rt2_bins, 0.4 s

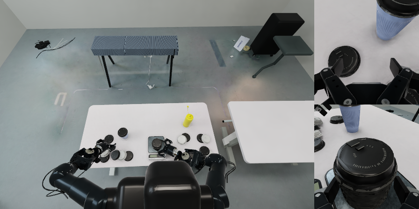R 343 -17 66, 46 77 -44, 86 -51 1, 86. L 375 375 63, 56 -29 -78, -44 -90 2, 87. Camera 56 4 1252, 49 -1 -87, -2 -100 1

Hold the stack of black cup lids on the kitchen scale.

0 131 133 127 128 128 128 0 146 154 121 134 136 141 0
